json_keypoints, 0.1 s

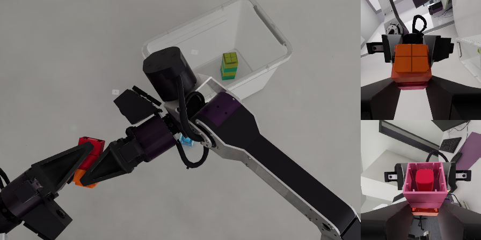R 222 134 352, -45 86 -23, 41 -3 -91, 30. L 262 135 369, 50 -82 26, 43 -2 -90, 31. Camera 49 11 946, 40 -2 -92, -5 -100 0
{"right": {"points": [276.4, 30.4, 379.3, 212.1, 134.7, 374.5, 232.8, 133.2, 328.8]}, "left": {"points": [201.1, 234.1, 337.9, 272.5, 134.6, 345.7, 250.6, 135.8, 392.1]}}

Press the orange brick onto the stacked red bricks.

{"right": {"points": [290.1, 26.2, 385.5, 236.3, 132.4, 367.3, 245.2, 132.0, 349.4]}, "left": {"points": [198.9, 233.3, 336.1, 261.2, 132.2, 356.4, 252.7, 132.6, 374.5]}}
